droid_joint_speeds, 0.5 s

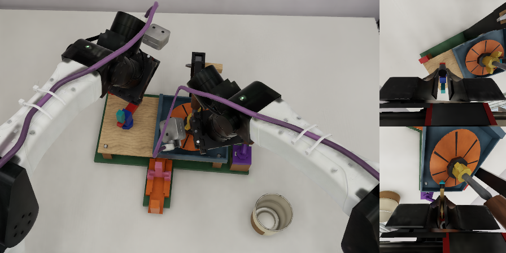R joints 39 106 89 -54 5 -65, 348 -89 112, 28 13 -95, 93 20 30, 9. L joints -25 114 101 -46 0 4, 431 104 129, 46 -22 -86, -49 -87 -3, 21. Camera -12 22 863, 44 -4 -90, -1 -100 4

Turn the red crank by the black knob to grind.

[0.00, 0.00, 0.00, 0.00, 0.00, 0.00, 1.00, -0.07, -0.41, -0.54, 0.14, -0.03, -0.06, 0.99]
